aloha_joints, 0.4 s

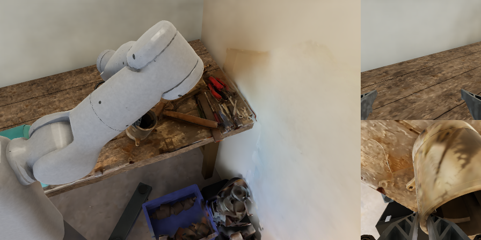R joints -82 36 58 -128 86 59 20, 203 -376 117, -13 -6 -99, 50 -86 -1, 6. L joints 155 -46 -161 -92 -58 4 -71, 260 499 221, 84 -48 -26, -50 -87 -1, 83. Camera -357 -321 846, 57 -22 -79, -37 -93 0
[2.709, -0.795, -2.808, -1.598, -1.014, 0.064, -1.246, 1.00, -1.432, 0.632, 1.009, -2.241, 1.505, 1.024, 0.343, 0.07]

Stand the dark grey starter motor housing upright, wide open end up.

[2.709, -0.795, -2.808, -1.598, -1.014, 0.064, -1.246, 1.00, -1.936, 0.903, 1.344, -2.127, 1.943, 0.997, 0.184, 0.00]
